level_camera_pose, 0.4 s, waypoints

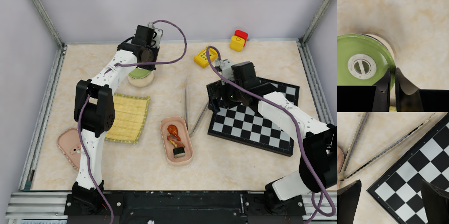R 162 834 503, -38 75 54, 88 11 46, 86. L -101 860 694, 19 79 58, 94 2 -34, 7. Camera 960, -3 88 48, 100 4 0
R541708376462575554588511546086 L475715424519579558594502466007

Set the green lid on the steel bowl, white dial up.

R541708376462575554588511547086 L474719420515589544594500467000
